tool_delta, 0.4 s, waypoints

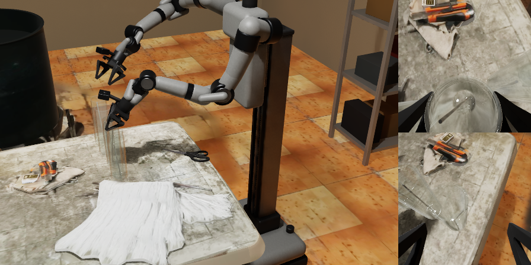R -402 845 1926, -52 67 -54, -72 0 69, 86. L -350 927 1683, -66 75 -4, -6 0 100, 62. Base. Camera 1120, 0 50 87, 100 0 0

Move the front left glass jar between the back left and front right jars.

R500501501500500500501 L503500503501500501483 B500500500
